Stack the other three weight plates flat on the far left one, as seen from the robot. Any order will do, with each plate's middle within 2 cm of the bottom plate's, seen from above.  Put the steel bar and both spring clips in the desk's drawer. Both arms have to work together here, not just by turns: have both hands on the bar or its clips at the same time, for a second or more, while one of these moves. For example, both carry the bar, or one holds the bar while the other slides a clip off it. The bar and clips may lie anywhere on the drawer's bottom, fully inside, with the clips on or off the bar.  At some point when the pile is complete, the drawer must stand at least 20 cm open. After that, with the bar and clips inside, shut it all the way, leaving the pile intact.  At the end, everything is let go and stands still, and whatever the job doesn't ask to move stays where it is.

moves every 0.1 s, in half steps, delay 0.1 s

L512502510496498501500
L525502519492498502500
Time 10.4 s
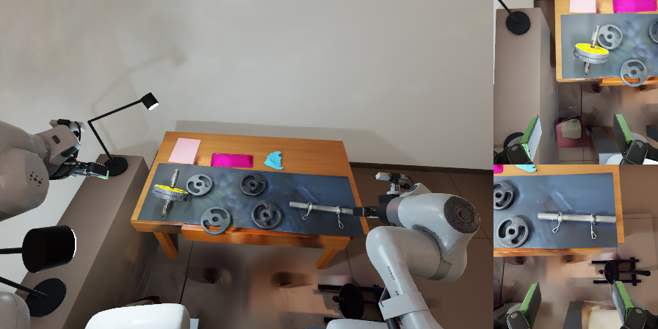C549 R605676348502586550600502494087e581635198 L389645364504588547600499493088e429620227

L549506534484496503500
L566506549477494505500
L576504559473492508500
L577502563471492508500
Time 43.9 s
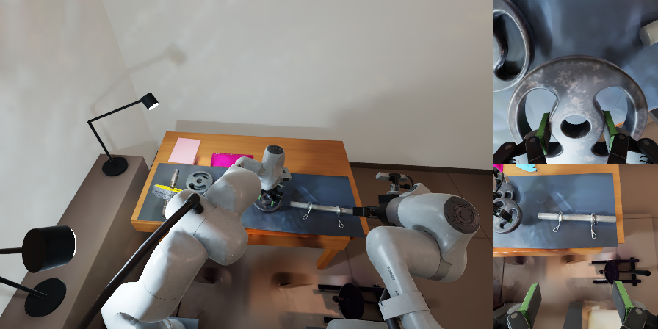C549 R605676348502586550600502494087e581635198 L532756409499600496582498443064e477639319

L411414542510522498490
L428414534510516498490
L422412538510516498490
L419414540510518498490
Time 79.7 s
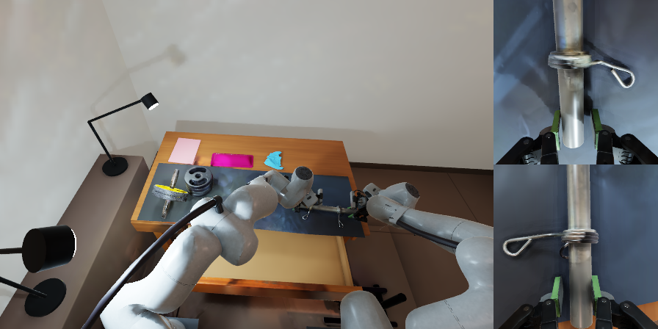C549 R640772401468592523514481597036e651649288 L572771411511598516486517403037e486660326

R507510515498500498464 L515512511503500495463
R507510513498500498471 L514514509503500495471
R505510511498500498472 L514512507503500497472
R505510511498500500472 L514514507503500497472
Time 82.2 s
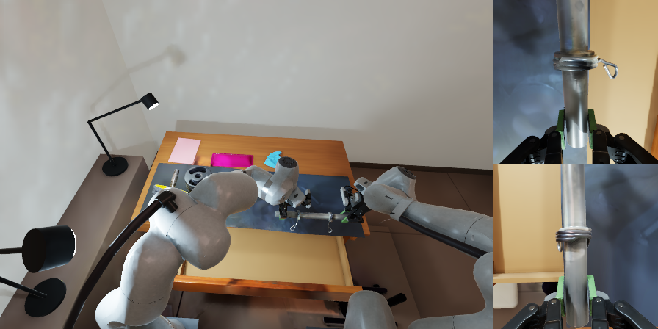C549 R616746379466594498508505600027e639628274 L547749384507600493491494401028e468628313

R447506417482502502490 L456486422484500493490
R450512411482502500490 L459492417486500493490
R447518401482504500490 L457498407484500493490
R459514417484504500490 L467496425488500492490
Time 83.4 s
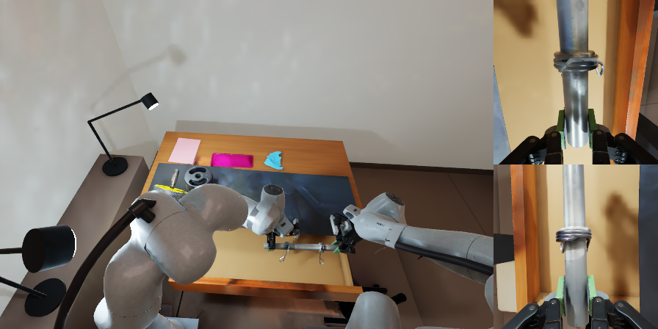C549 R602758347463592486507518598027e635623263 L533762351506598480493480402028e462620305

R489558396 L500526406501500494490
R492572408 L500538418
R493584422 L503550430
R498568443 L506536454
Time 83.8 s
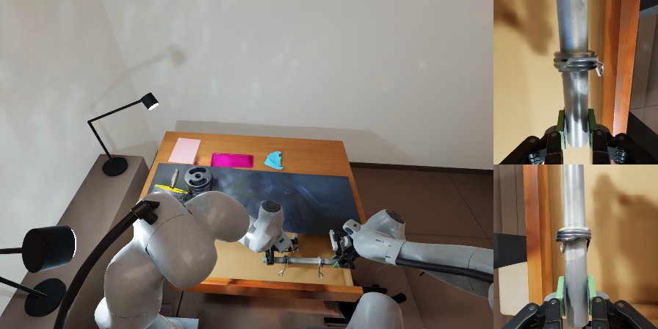C549 R600766335463592486507518598027e634623261 L532769339507598480492481402028e464620304

R502564481495502495490e516516556 L512542487
R507560513494500493490e526528570 L516544519
R509558541494502493490 L521544547
R510552563495502497490 L521544569
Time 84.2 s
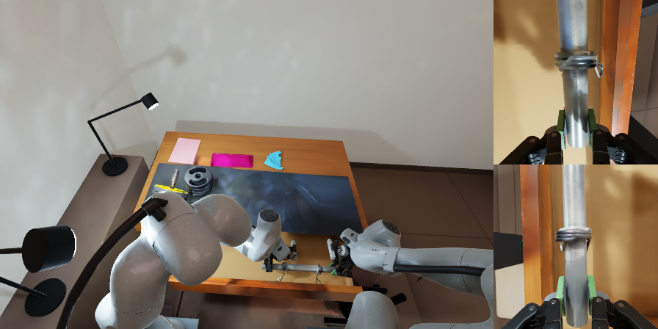C549 R600775332464592486506517598027e637626267 L531776336507598481493481402028e466623306

R510548572496506499490 L520542584
R508548572496508501490 L521542587
R506550564494508501490 L518542580
R504550554494508501490 L516542570
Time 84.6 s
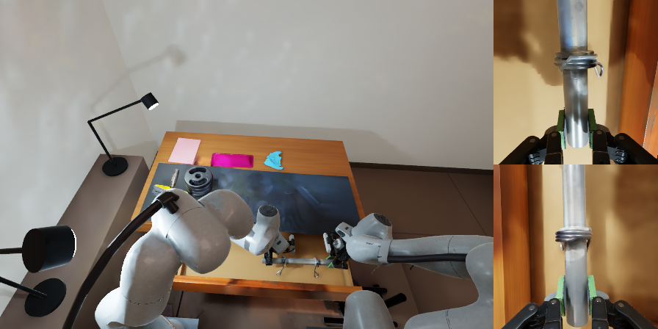C549 R601781343466593486504517599027e641632278 L532783346508598481494481402028e470629313

R502542538494508501490 L514532556
R503538530494508501490 L514528546
R503532522494508501490 L514524538
R502528518494508499490 L514520534
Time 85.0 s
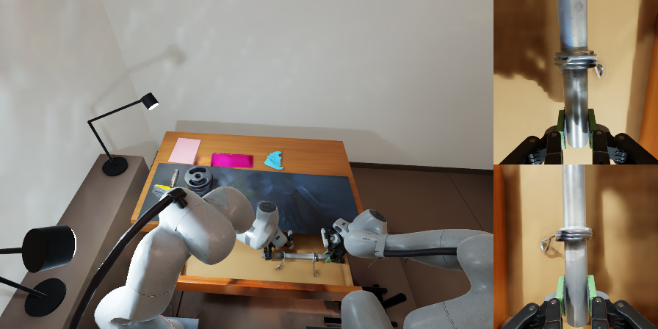C549 R601787350465593486505517599027e645638285 L533788353508598481494482402028e472634318

R501526516494508499490 L513516530
R500518510494506499490 L512510526
R500518508494506499490 L511508522
R499518506494506499490 L511508522
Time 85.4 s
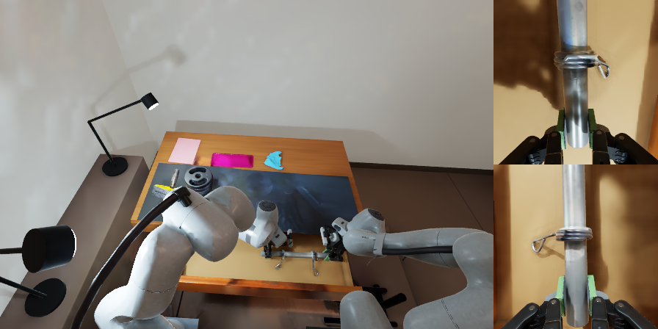C549 R602790352464592486505517599027e647642288 L533791356508598481494482402028e473637320

R499518506493506497490 L511510522
R499520506493506497490 L511512522
R501516504493506497490e508520510 L513508520
R500512500493508497490e507514505 L512504518
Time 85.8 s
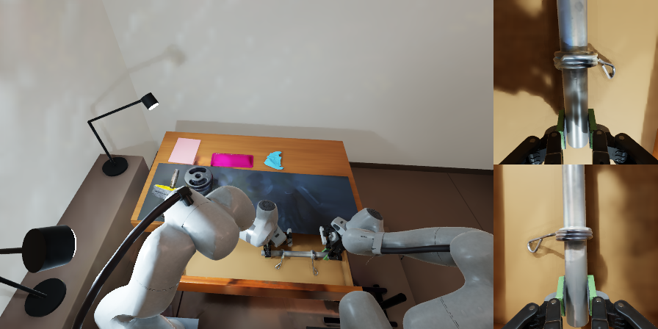C549 R602792354464592486504517598027e647644289 L533793357508598481494481402028e473639322

R500508498494508499490 L511498514
R501504496494508499490 L511496512
R501502494494508499490 L512494510
R501502494494506499490 L512494510
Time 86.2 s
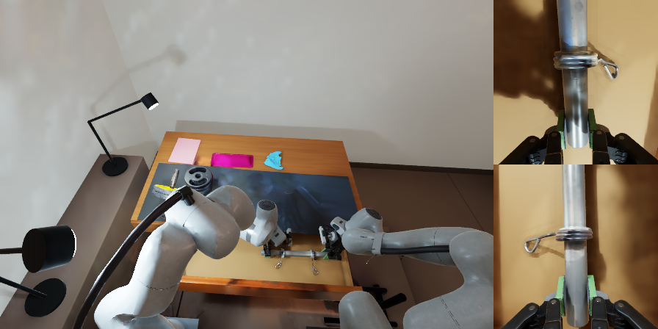C549 R602793355464592486505517598027e648645290 L533794358508598481494481402028e474640322

R501502494496506499490 L511494506
R499500494 L509496504
R497500495 L508498500
R495500497 L505498497
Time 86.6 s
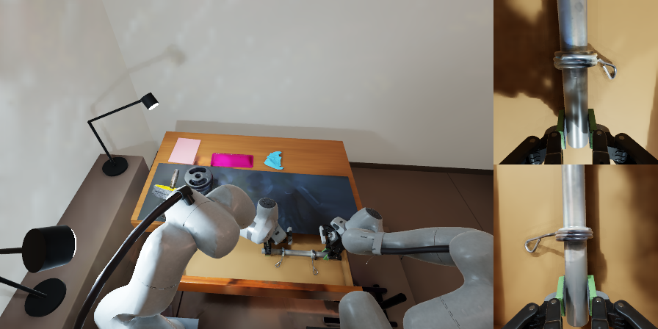C549 R602793354465592485507519598027e648645290 L534794359508598480492481402028e473640323

R495500497 L505500497
R496500499 L505500497
R496500499 L505500497
R494500499 L503500497
R494500501 L503500497
R494498501 L504500499
R494498501 L504500499
R494498501
R494498501
R494498501
R494498501
R494498501
R494498501
R494502501 L504502499
R494504501 L504506499
R493510504 L502510502
R493514504 L502514502
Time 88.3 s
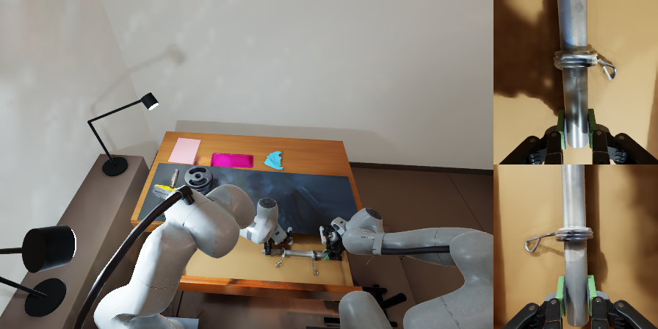C549 R603793354465592485508519598027e648646290 L534794359509598480492481402028e473640323

R493518506 L503518503
R493522508 L503522505
R494522510 L504520507
R494520510 L504518507
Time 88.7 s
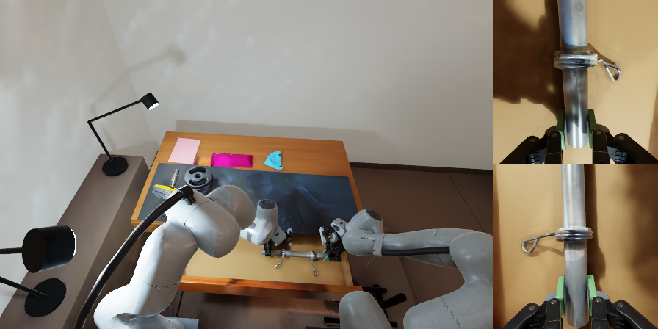C549 R603795353464592485508519598027e649647290 L534795359509598480492481402028e474641324

R494516510 L504512509
R496510509 L504508509
R496508509500498498525 L504506509500500500525
R496508509500498498525 L506506509500500500525
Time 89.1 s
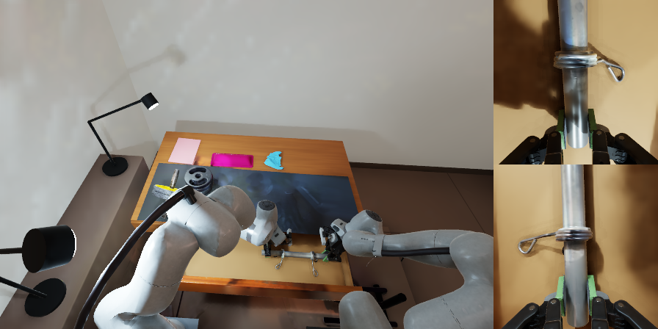C549 R602796353463592485508519598027e650649290 L534797359509598480492481402028e474642324

R496494509500498498525 L506490507500500500525
R502482508500498498517 L498476502500500502518
R519444504 L482438494499498504505
R532410497 L468400485497498507500
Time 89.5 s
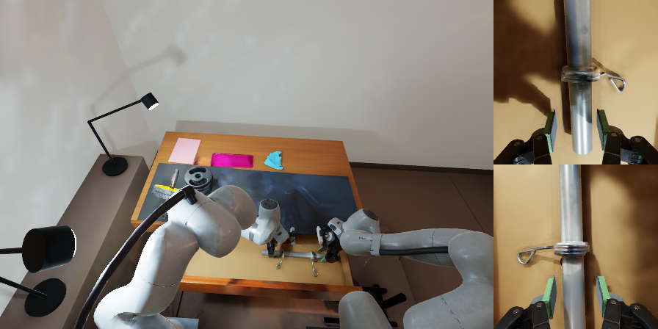C549 R598795355462591485508519598052e650649290 L539795360512598482491483402052e474641323

R540374487497498495500 L461360470497494507500
R549352481498498492500 L451334455497488507500
R548388467498494490500e452402422 L442370451498490509500
R548406457497496488500e447410428 L435412437500482508500
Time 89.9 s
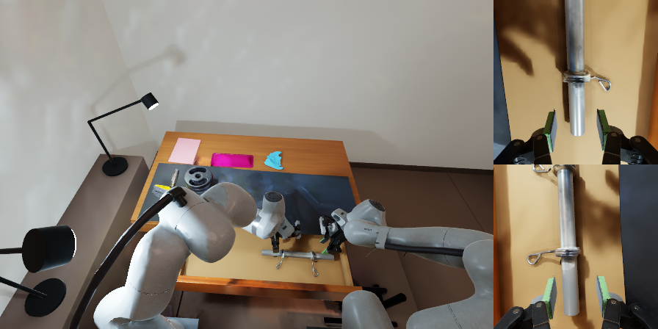C549 R598779360460591488510518598052e649642283 L542778360513598483493484402052e470633318

R539418455496498491500 L433454427499472506500
R532416460497500495500 L437480420501466506500
R538410467499508494535 L443492418503460503500
R545410470501516494535 L447494417507458505500
